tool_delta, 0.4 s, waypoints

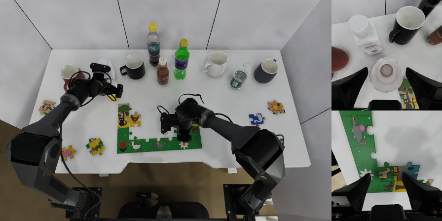R 72 823 266, -1 100 0, -5 0 100, 80. L -238 771 436, 11 87 48, 98 -1 -22, 97. Camera 850, 0 92 40, 100 0 0

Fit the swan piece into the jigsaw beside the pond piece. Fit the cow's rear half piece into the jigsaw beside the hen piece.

R499499485501499500499 L502500461500501500501
